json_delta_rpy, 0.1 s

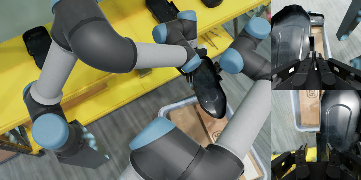R 748 157 175, 0 0 -100, -98 22 0, 42. L 619 210 121, -17 -62 -76, -96 27 -1, 5. Camera 186 -28 1004, 19 33 -92, 87 -50 0

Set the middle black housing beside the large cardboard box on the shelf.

{"right": {"position": {"x": 0.5, "y": 0.1, "z": -0.2}}, "left": {"grip": 0.00}}
